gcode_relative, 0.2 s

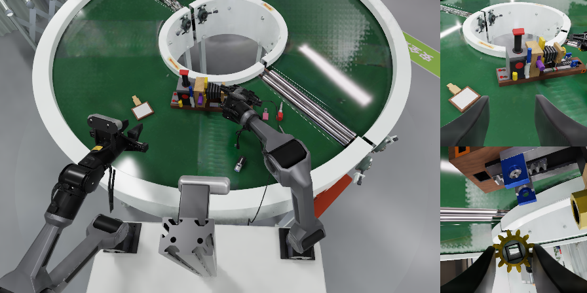R 519 -108 126, 76 -20 -62, 35 93 13, 33. L 254 224 281, 89 -25 -38, -27 -96 1, 40. Camera -145 -39 921, 47 1 -88, 4 -100 1

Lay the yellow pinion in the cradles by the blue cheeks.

T1 G91 G1 X7.8 Y1.9 Z-5.8 A-6.5 B-0.8 C4.6 S0.0
T2 G91 G1 X0.0 Y0.0 Z0.0 A0.0 B0.0 C0.0 S41.4
